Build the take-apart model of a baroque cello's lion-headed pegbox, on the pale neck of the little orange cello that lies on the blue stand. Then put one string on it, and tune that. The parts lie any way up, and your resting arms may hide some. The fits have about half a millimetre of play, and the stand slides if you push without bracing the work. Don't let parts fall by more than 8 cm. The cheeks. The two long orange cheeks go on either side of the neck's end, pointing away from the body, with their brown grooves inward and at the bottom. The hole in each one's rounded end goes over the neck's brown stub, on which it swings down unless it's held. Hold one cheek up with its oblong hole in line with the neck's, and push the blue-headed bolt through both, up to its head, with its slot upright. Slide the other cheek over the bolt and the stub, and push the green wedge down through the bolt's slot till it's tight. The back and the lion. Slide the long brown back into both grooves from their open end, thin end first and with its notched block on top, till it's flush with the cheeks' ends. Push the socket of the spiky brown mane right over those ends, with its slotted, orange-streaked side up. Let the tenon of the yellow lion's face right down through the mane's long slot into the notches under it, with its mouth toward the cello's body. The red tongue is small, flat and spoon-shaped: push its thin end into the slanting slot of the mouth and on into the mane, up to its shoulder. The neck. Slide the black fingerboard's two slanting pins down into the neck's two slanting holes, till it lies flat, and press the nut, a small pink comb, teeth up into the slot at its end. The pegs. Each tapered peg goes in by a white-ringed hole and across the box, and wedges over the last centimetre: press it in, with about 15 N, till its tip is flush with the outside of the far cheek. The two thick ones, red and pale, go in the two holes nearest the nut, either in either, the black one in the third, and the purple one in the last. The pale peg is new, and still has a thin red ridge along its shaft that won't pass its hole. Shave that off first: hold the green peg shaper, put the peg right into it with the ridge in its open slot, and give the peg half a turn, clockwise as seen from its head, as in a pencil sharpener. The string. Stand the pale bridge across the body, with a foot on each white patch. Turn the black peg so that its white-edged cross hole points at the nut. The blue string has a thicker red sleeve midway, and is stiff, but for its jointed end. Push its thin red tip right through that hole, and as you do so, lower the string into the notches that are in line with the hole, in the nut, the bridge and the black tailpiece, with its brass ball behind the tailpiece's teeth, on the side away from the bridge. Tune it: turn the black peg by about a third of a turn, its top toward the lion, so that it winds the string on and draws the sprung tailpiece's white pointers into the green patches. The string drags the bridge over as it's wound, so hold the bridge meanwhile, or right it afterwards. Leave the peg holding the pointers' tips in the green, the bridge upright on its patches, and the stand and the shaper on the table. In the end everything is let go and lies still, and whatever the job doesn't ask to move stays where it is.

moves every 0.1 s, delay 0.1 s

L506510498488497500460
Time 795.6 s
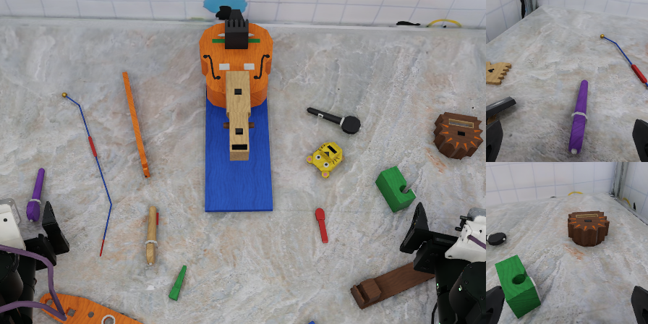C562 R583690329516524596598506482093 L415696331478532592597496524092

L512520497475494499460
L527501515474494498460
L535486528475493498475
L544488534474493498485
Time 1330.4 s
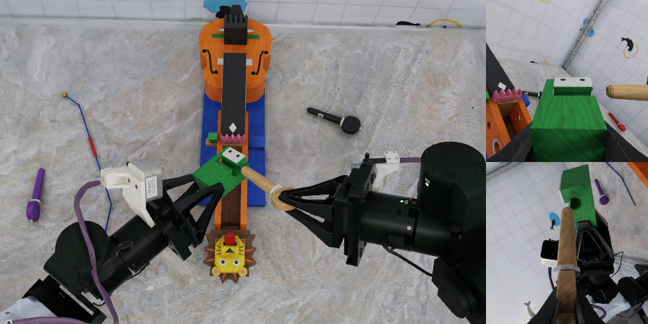C562 R516641313410528533509586450011 L492659327574499567559451435042

R503507494495497499490 L500503500
R502507495496497499490 L500503500
R502506496496497499490 L500502500
R502506496496497499490
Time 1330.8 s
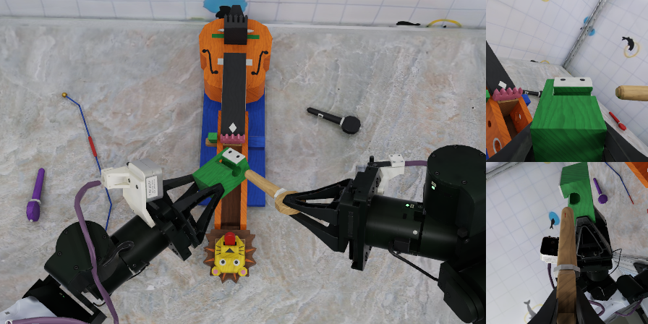C562 R516642312410529532510586449011 L492660327574500567559451436042

R502505497497498499490
R501503498
hold
hold
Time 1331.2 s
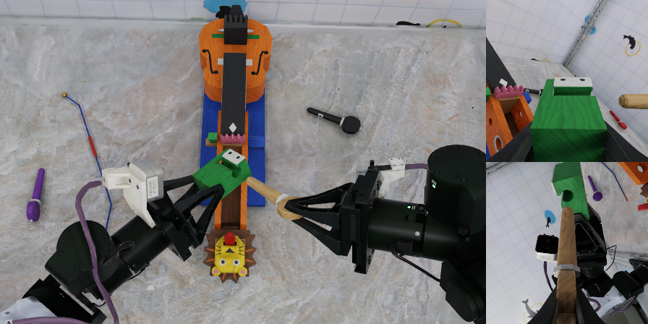C562 R516643311410531530511584447011 L492660327574501567559451436042

hold
R499499502
R500499502
R500498502
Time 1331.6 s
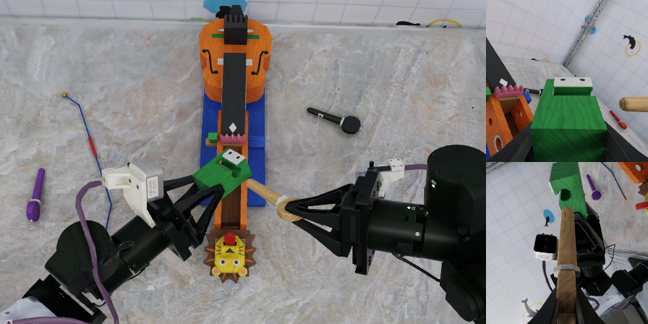C562 R516644311410531529512584447011 L492660327574501567559451436042

R500498501
R500498501
R500498501
R500498501
R500498501
R500498501
R499498501
R499498501
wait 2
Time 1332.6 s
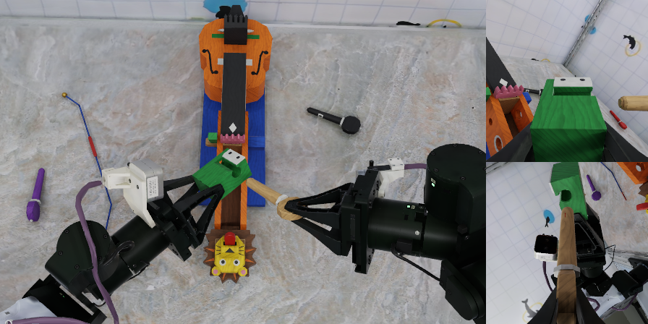C562 R516643311410531529512584447011 L492660327574501567559451436042

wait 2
L489525490486500513490
L479550479471500526490
L466549466464500534490
L458546459462500538490
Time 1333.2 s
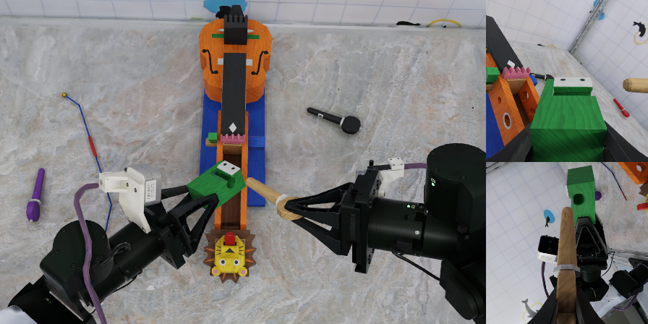C562 R516643311410531529512584447011 L489664322573520566565449443042

R501503502513493498490 L452542458463500539490
R503506505526485496490 L448542456463500540490
R507513511537479494490 L447545455464500540490
R509519514543475493490 L447546454464500539490
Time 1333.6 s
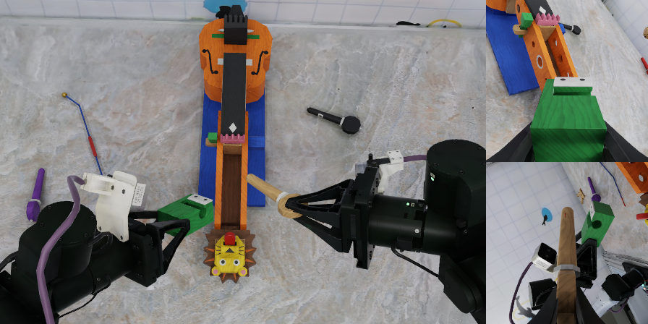C562 R518645314409531527519590461011 L478667313561557555579457457042

R510521514545473492490 L446546454465499538490
R511521513545472492490 L445544457466499538490
R511517512545472493490 L446543458466499538490
R512518510543473493490 L446541458466499538490
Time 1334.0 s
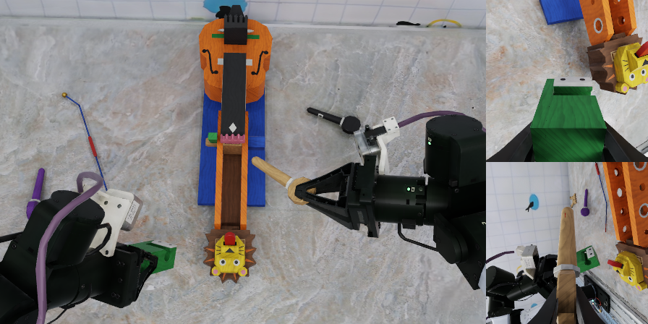C562 R522654324407532519534593511011 L464679302533589530592476469042

R512520508541473492490 L450536462469499535490
R513522507540473492490 L453530465471499532490
R513523508539473492490 L464529475478500525490
R514524507538473493490 L474529483484500519490
